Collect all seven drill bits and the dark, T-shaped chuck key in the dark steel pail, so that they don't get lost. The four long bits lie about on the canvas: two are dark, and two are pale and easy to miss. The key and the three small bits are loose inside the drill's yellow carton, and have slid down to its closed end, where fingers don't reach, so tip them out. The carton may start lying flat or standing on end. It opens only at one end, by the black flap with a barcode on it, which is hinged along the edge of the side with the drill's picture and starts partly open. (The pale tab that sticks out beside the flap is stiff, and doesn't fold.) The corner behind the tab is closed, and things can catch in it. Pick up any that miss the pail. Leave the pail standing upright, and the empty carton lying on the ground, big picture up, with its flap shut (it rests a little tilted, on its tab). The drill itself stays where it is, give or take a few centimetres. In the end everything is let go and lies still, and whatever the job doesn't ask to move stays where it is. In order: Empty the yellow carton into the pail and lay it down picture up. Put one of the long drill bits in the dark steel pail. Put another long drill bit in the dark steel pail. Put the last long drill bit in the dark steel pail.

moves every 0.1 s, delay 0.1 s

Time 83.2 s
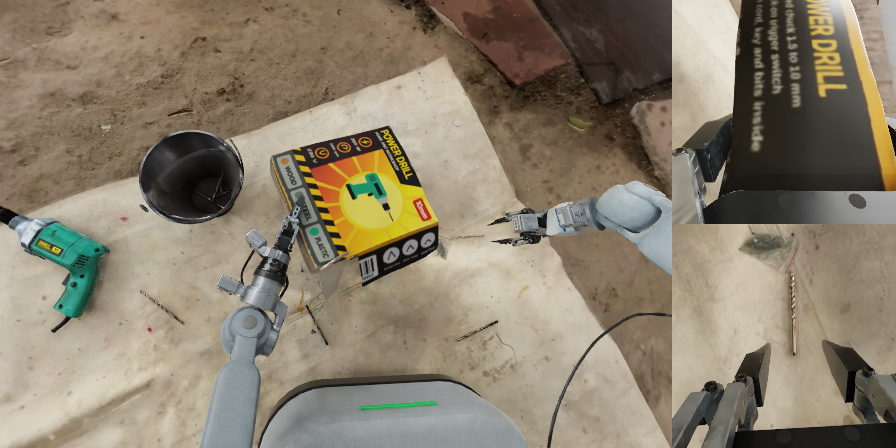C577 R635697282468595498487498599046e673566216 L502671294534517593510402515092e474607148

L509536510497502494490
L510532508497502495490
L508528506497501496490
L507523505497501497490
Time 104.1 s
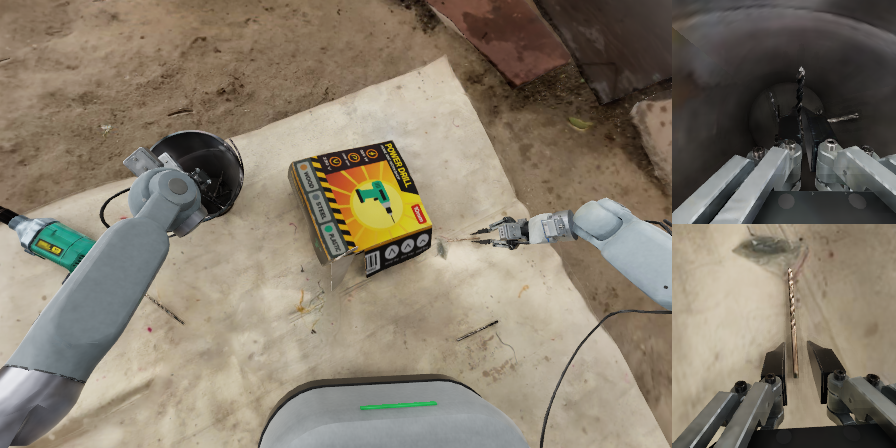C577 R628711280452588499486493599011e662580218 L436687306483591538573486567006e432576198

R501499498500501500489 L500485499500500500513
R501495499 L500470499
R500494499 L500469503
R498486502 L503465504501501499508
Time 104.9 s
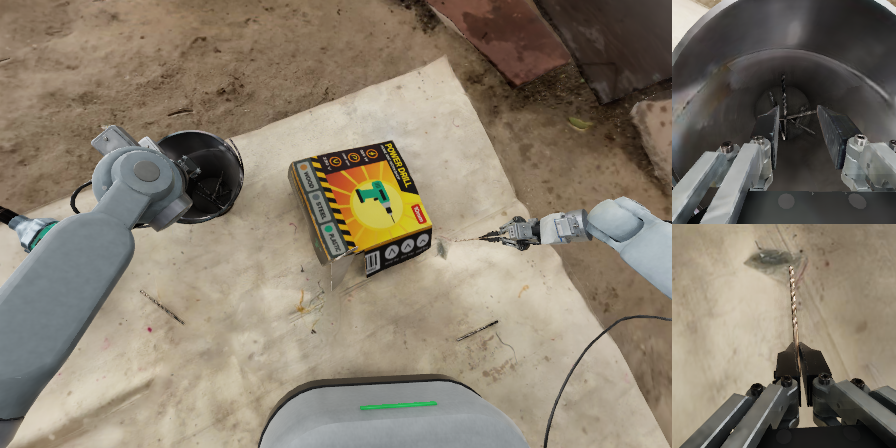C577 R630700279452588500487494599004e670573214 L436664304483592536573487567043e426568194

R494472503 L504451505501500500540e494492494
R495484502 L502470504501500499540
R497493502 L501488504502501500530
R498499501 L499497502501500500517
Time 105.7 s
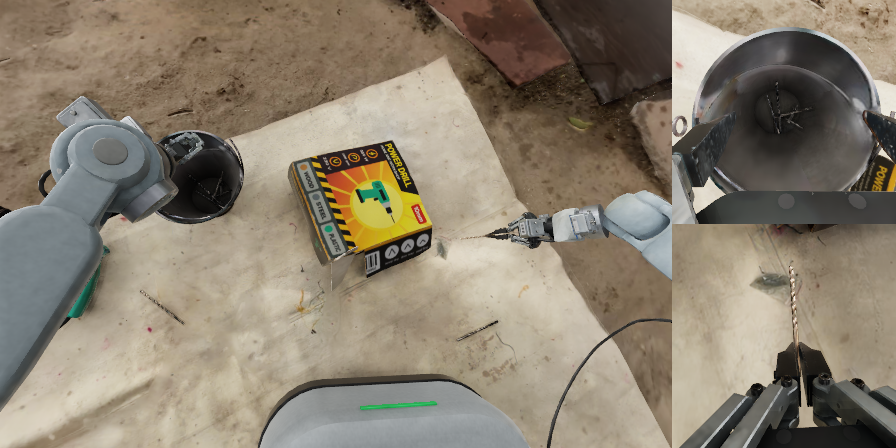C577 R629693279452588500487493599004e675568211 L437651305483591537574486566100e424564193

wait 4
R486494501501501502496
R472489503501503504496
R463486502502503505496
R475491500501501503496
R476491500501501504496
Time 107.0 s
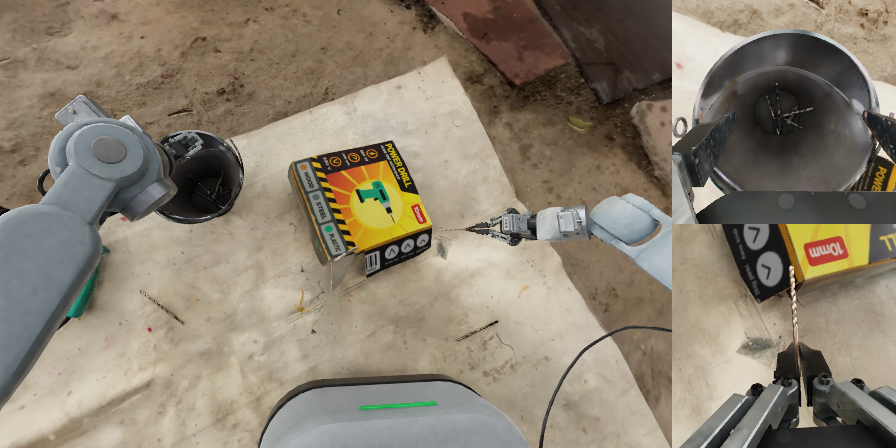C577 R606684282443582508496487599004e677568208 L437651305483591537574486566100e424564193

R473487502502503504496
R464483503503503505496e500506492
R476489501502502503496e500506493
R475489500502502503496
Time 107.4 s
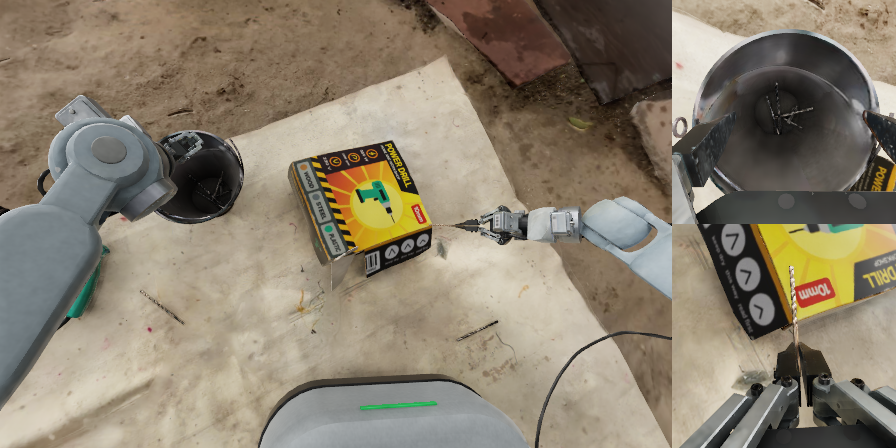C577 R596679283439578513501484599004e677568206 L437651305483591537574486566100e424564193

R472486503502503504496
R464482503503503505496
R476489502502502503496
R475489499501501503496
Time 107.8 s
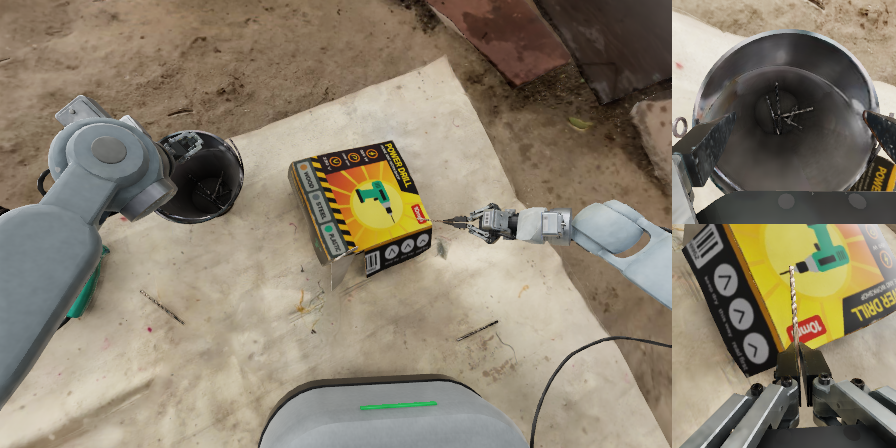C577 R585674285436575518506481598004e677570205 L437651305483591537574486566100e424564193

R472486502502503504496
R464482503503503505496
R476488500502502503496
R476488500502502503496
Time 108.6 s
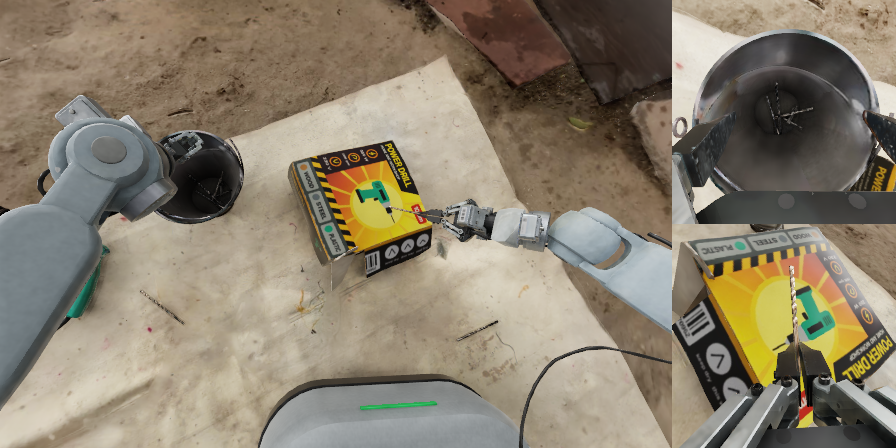C577 R564663287432567528517477596004e674575204 L437651305483591537574486566100e423564192

R472485504503503504496 L524483492502500495487
R464481501503503505496 L528479490503501494490
R477488499501502503496 L519487492502501496500
R477487500502502503496 L518487492502501497487
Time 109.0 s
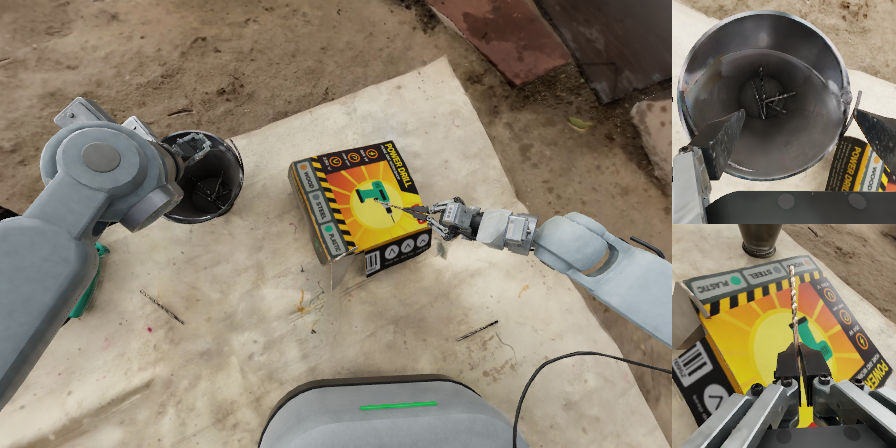C577 R555658289430564533522475594004e672578204 L445645303490591540572479566088e422562190

R473485503503504503496 L525485490502500495487
R464481500503503505496 L530481489502501494490
R477487499501501503496 L519488493501501496500
R479487500501502503496 L518488493502500497486
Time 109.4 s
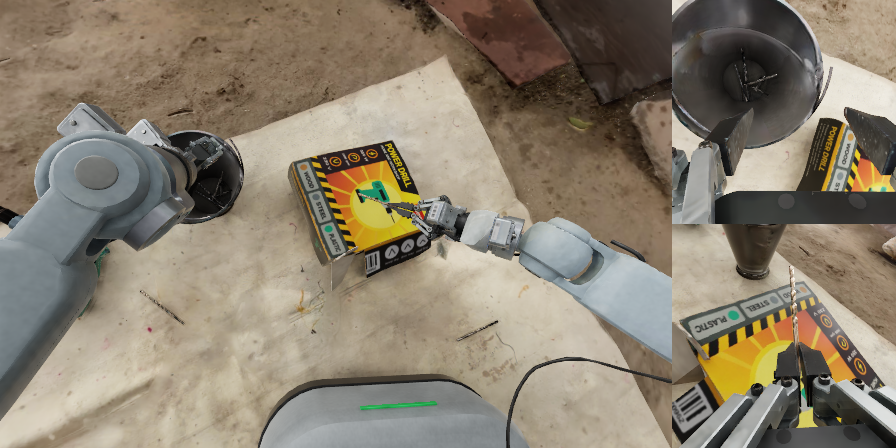C577 R544652290429559538527473592004e668582205 L455639300496590543571472565075e420559187

R473484503503504504496e487516497 L524485490502500495487
R464480500503503505496e483520497 L531481488502501494491
R477488499501502503496 L519488493502501497500e500502494
R479486501502502503496 L520488493502501497487e500503494
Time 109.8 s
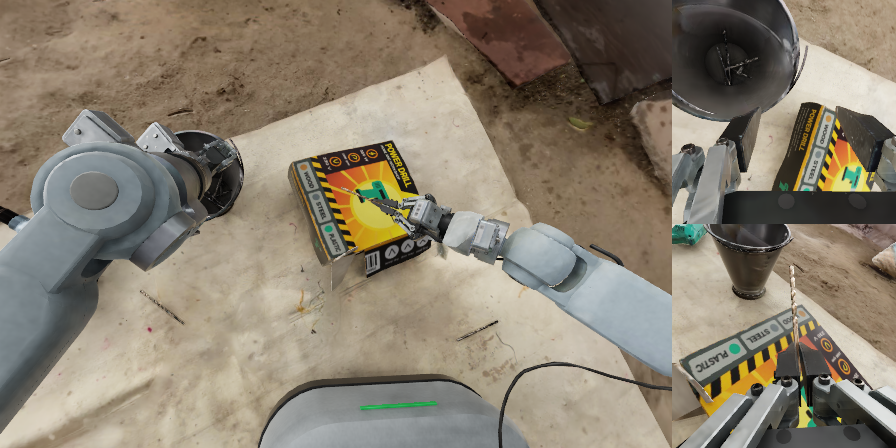C577 R533645290428554543533472590004e662588204 L465632297502589546569465564063e419557185

R474484502503504503496 L526486490502500495487
R466480500503503505496 L531481489502501494491
R478487499502502503496 L519488492501501496500
R473483501502504503496 L525483490502501495486
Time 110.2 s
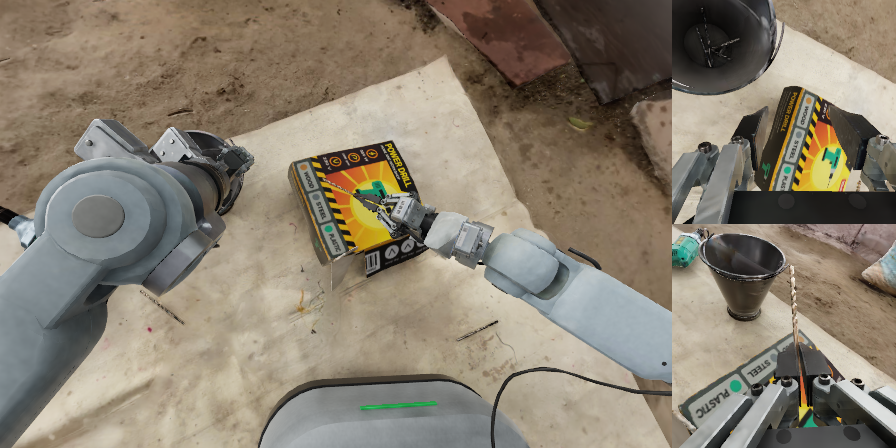C577 R524640291428550548538471588004e657592205 L475627294508587548566459563051e419557183

R458475503504505505496 L538476486503500492486
R453471500504504507496 L538477488504501493490
R466481499502504505496 L527486492503501495500
R474486499502503503496 L520491494501501496500e503509498
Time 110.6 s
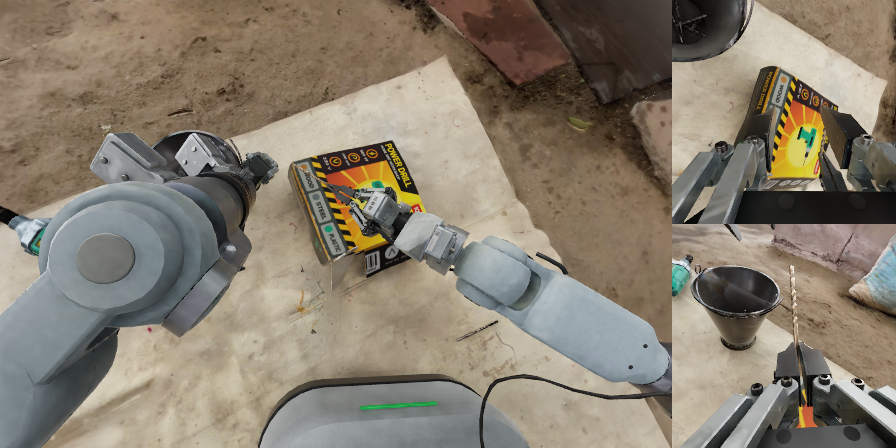C577 R510630293428543555546470583004e647599206 L487619291516584552562451561037e419556182

R479488499502502502496 L516493495501501497500e504511499
R489495499 L515499500501500497500
R497501499 L513505504501500497500
R501503499 L508505504
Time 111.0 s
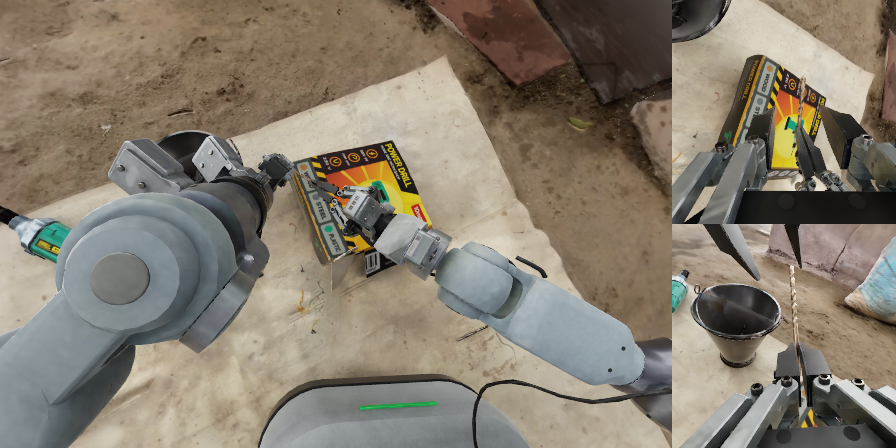C577 R503626293429540558549470582004e641602207 L495617291521582553560446559037e420561183

R500501499 L502507504
L501508505
L501509505
L500507505
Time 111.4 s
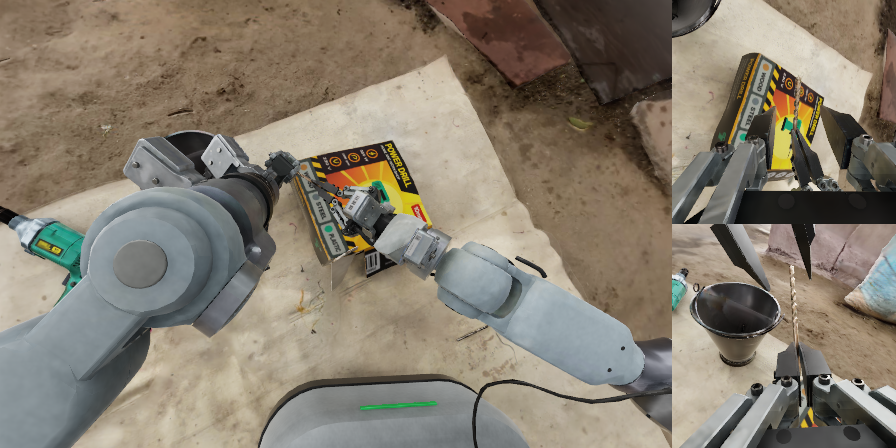C577 R503626293429540558549470582004e641602207 L495619293521582553560446559037e422563184

L500507504
L501507504
Re504496505 L501507504
Re504496505 L500504502
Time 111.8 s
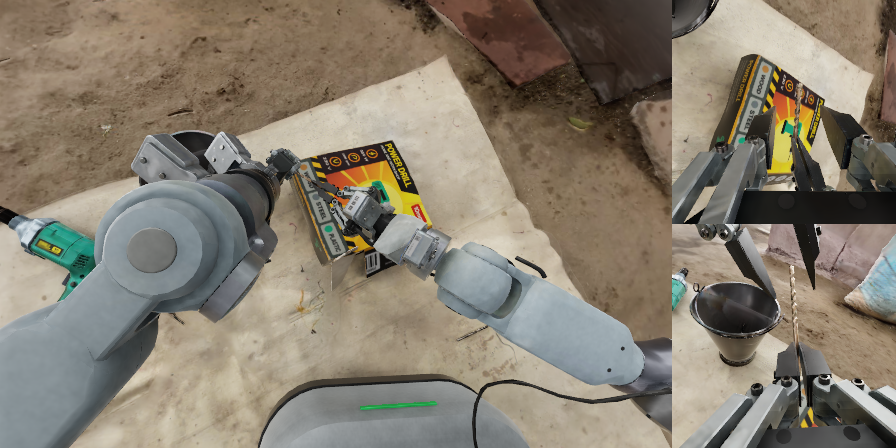C577 R503627293429540558549470582004e641601207 L495622295522582553560446559037e423565185

hold
hold
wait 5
L500503501
L500505502
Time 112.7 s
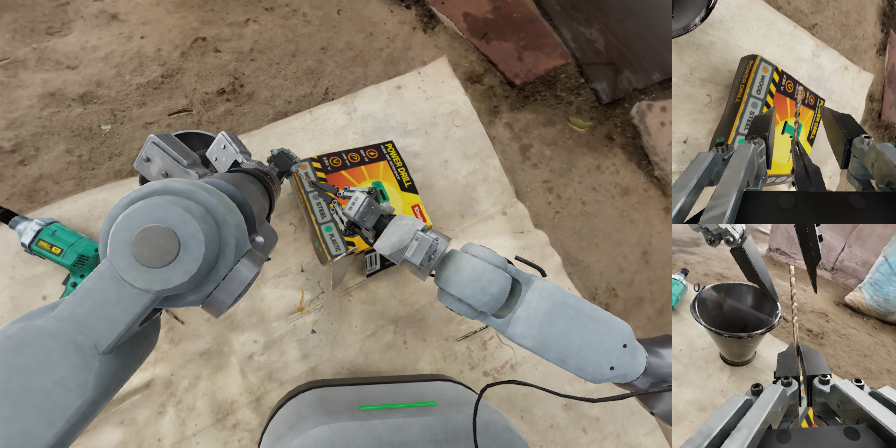C577 R503626293429540558549470582004e641601208 L495622295521582553560446559037e423566185

L501504502500500500463
L501502501500500500463
L501500500500500500475
L500500500500500500494
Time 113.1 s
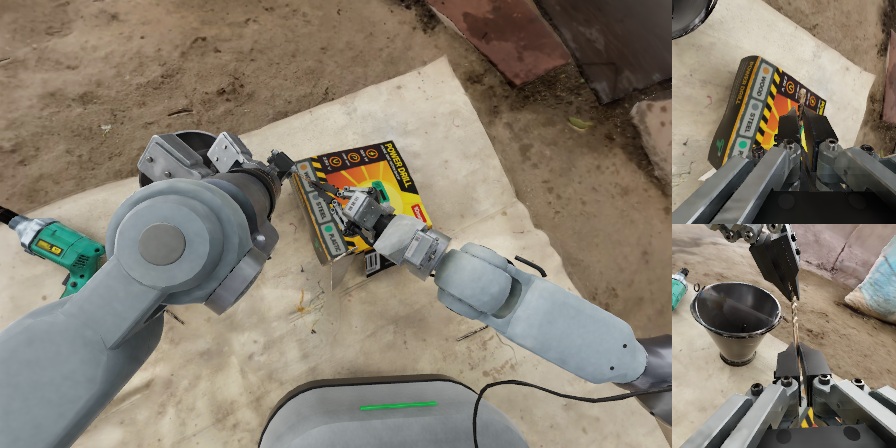C577 R503626293429540558549470582004e641601208 L495623295521582553560446559004e423566185

hold
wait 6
R500500500500500500533
R500500500500500500533
R500501500500500500526
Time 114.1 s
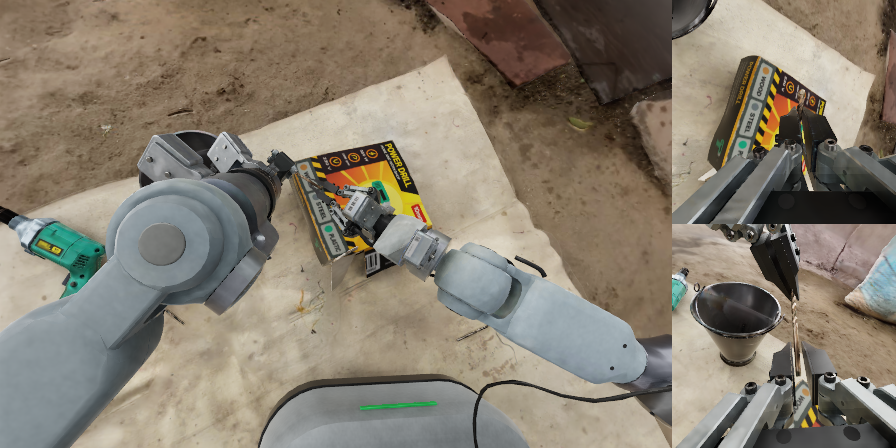C577 R503626293429540558549470582019e641601208 L495623296521582553560446559004e423566185

R500501500500500500509
hold
hold
hold
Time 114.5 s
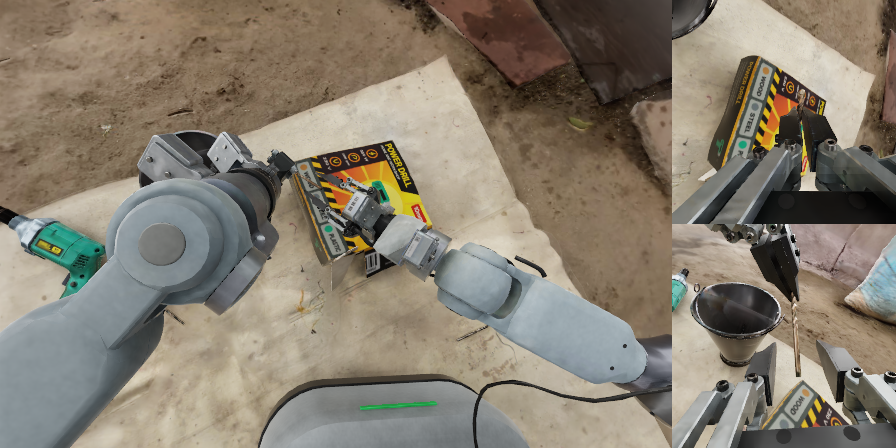C577 R503626293429540558549470582036e642600208 L495623295521582553560446559004e423566185

hold
R513500491
R525499483
R524498482
R520502486500499501464 L486504503499498502496
R521509488500499500464 L472508506497495504496
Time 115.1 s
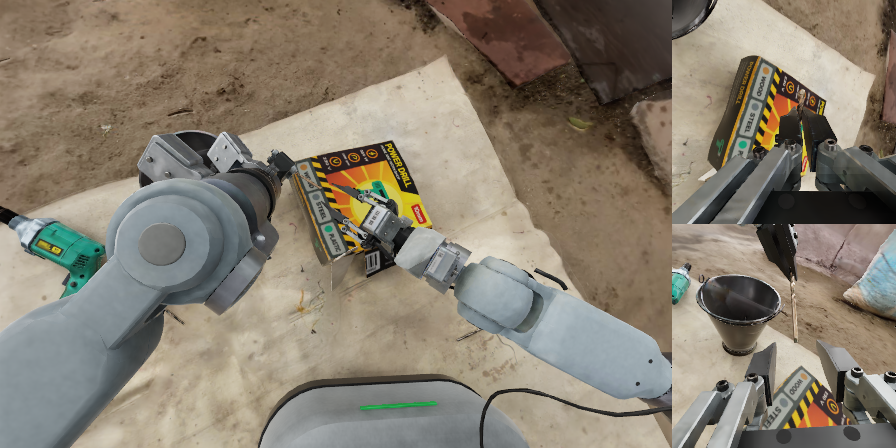C577 R511627287429540558549469582030e650598203 L495624296521582553560446559004e423566185

R524516489500500499475 L463509508497494505496
R514509492500500500495 L475504507499496503496
R515514492 L474505506498496503496
R519518491 L469508507497495504496
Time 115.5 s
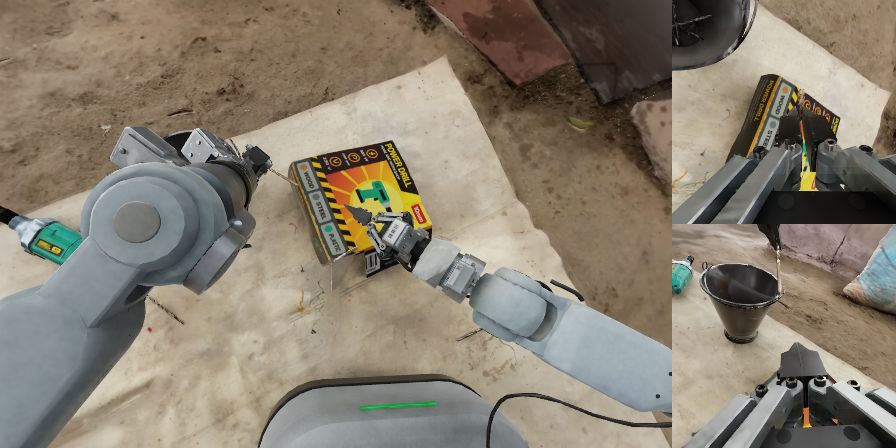C577 R519632284428539557549469582000e657595197 L482627297513585550559453566004e422565185

R524526490500500499500 L462509509497493505496
R516519493 L475506506499495503496
R516518493500499499500 L476507505498496503496e502503499
R520520492 L470510506497495504496e502505501
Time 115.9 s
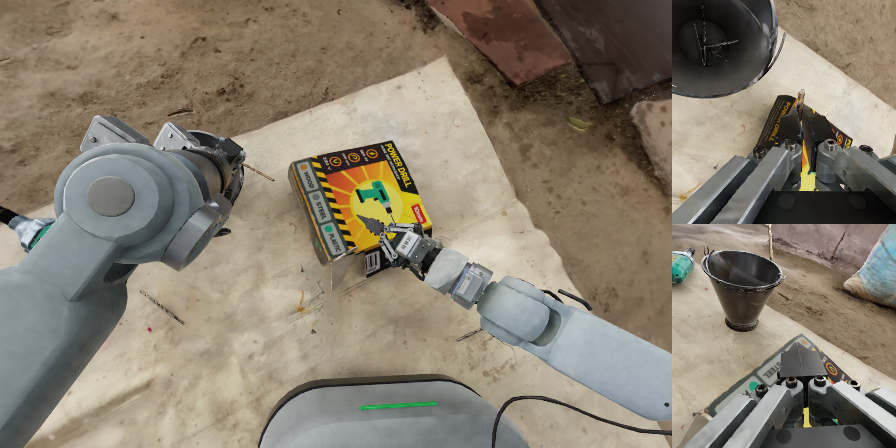C577 R527639281428539557548469582000e662592193 L470630300504588548557458571004e422564186

R525528490500500498500 L464511508497494504496
R516520492 L475506505498496503496
R516518493 L475506505498495503496
R520519492500499499500 L471509506498495504496
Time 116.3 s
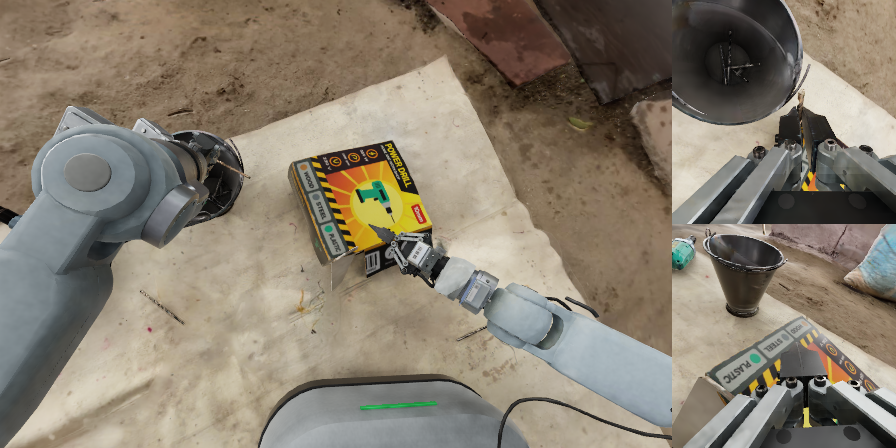C577 R534647278428540557547468582000e666589190 L460633301497589545554463576004e423565187

R526527490 L465511507497494505496
R517519493e504498490 L477508504497496503496
R517520492e503498489 L480510504498496502496
R521520492 L477515505498496503496
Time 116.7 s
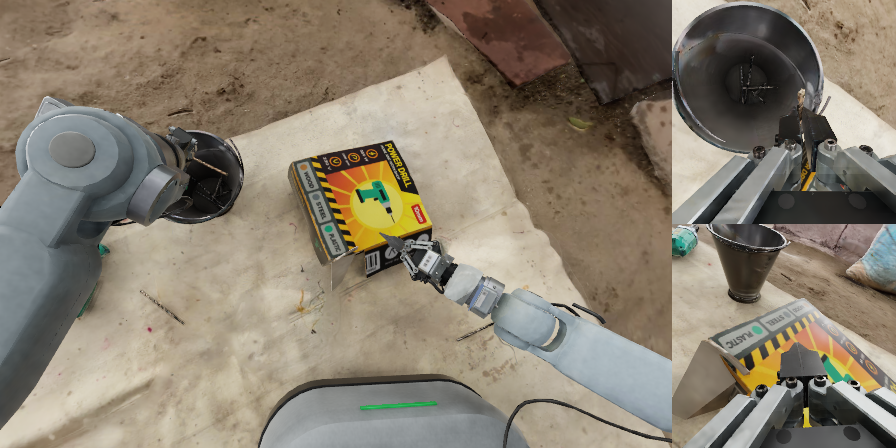C577 R542655274428540556546467582000e669587186 L447637303489590541550469581004e424566189

R528527490500500498500 L473518505498495503496
R528527490 L480522504498497502496
R527527489 L486527502499498501496
R527528489500499498500 L490530501499498501496
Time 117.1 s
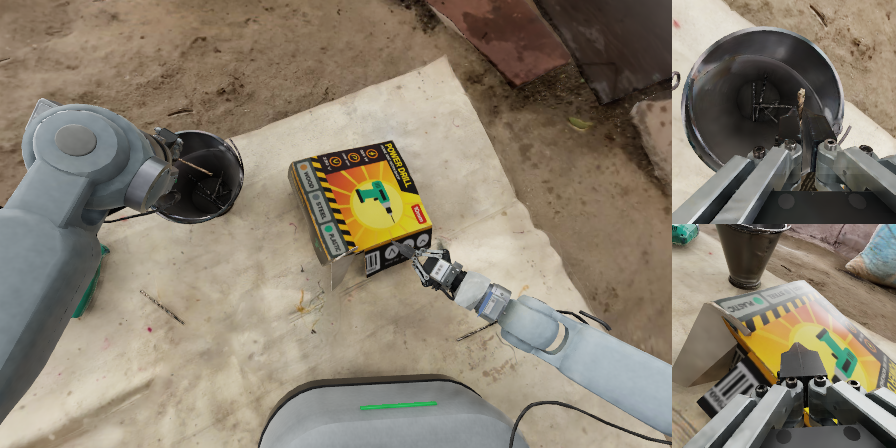C577 R553665271428540557546467582000e671585183 L439646305484591539547472584004e425569190

R527528488 L493534499
R527528489 L498537499
R526527489 L498537497
R521526492 L498537497
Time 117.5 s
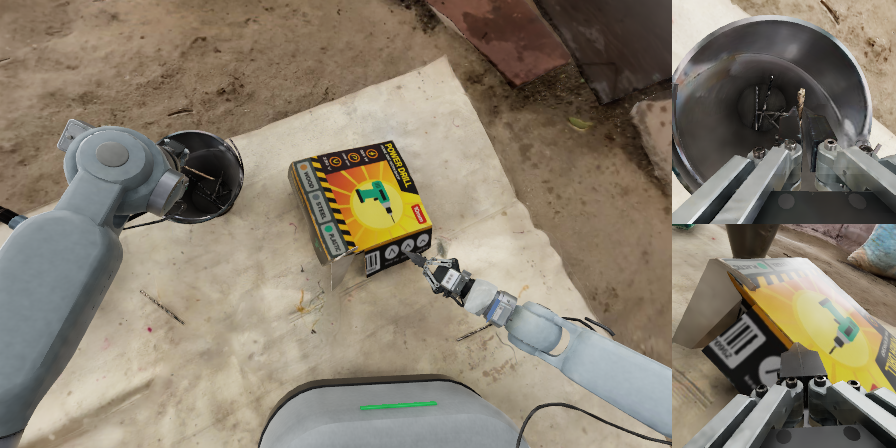C577 R563675267428541556545466583000e672584182 L437659305483591538547473584004e428573191

R517525494499500498500 L497538498
R512523495 L498537498
R506521498e490511496 L497536497
R500521501e487514497 L498537498e514518501
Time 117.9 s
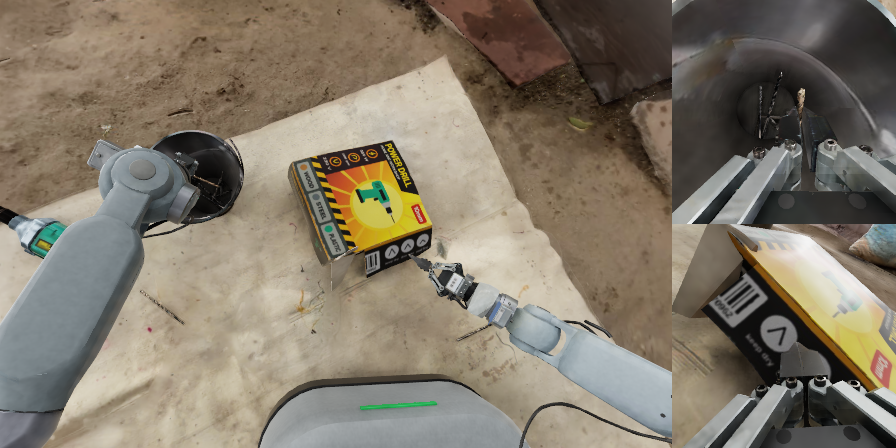C577 R568683265428542556544466583000e671586181 L436671306483591538546473584004e432578192

R499518505 L498537497e515518501
R498516507 L498536498
R495516509 L495536499
R494515508 L497536498
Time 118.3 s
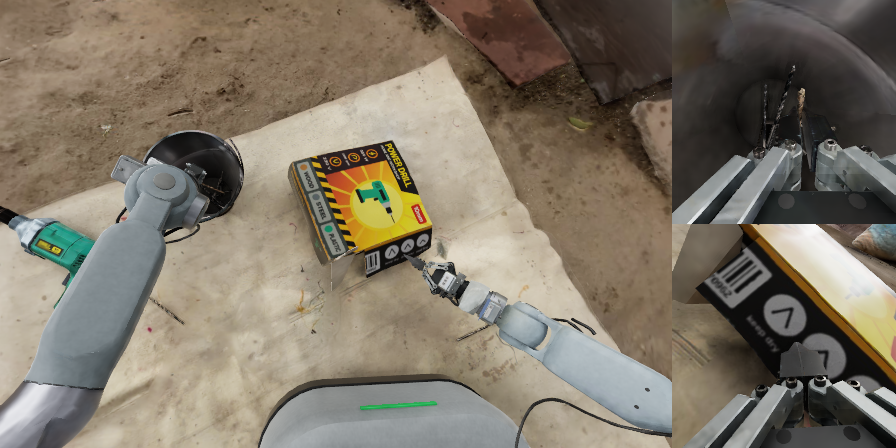C577 R566690268429542556544466583000e665592182 L436688306483591538547473584004e437584194

R493515512 L498520499499500500516
R492516517 L498505500500500500516
R491511519 L500483502501500500513
R493509518 L501468501
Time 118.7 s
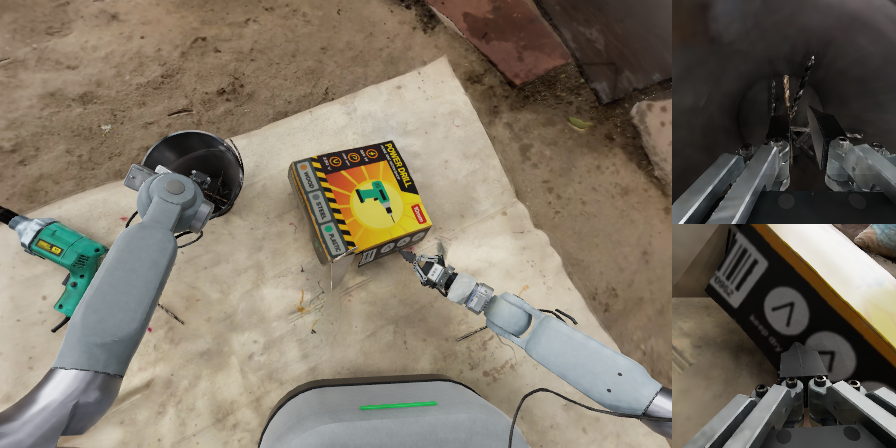C577 R563696273429542556544466583000e659596185 L436691304483591537547474585018e439586195

R494507516 L501464503
R506498499500498498514 L503465502501500500510e492494492
R519491482499496497506 L503465500500500500510e493495492
R522491476498496497500 L503466501501500499507
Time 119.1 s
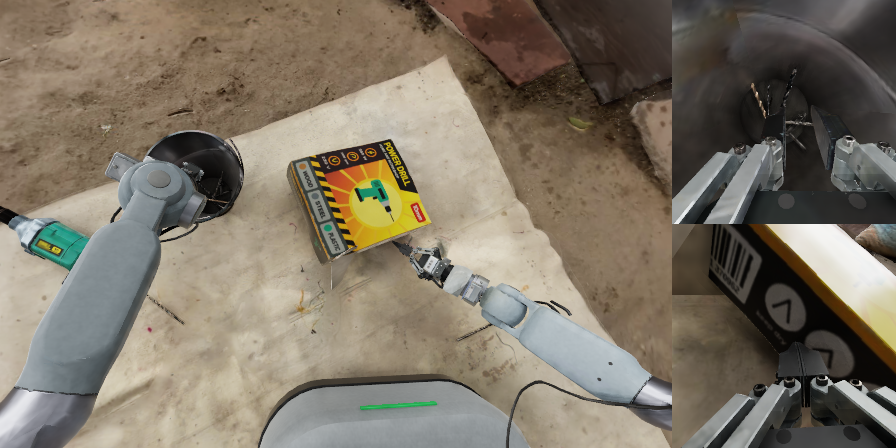C577 R564696275428544554542465584004e659596187 L436679305482591537546475585024e435582192

R519492476497495497504e521483487 L503465502501500499519
R520493475496493496507e521482489 L503465500500500500518
R524495480496494495506 L503465502501500500512
R524497481496493495511 L501464502
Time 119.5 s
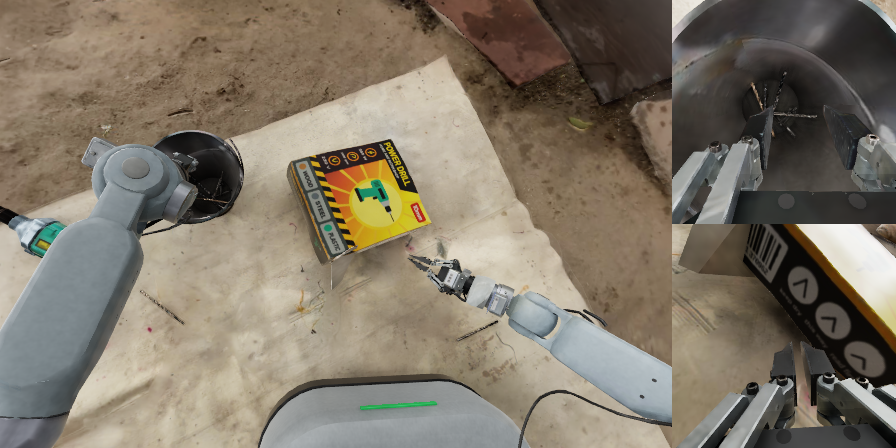C577 R574694265427551546533467588009e668588183 L437665304483592536546475585043e432579190

R525498479496491495510 L500464499
R526500480496491494507 L499464499
R526499481496492494511 L497472494501501501500e492491492
R526499479495491493509 L493478489501501502500e491490488
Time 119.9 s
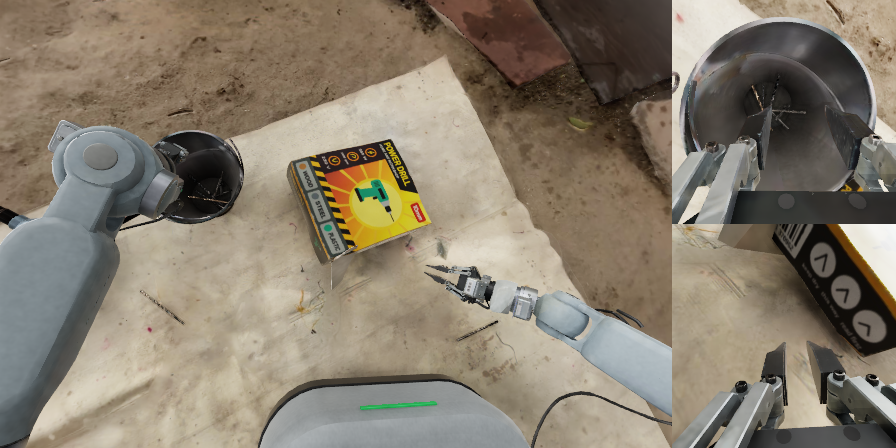C577 R586694255427560532518471594022e676579183 L436651303482591537546474585045e427573188

R526500479495491493506 L492484484499500502500
R525499481496491494511 L489490478499500502500
R526500478495491494510 L486496474500500503500
R526500480496492494507 L485501471499500504500
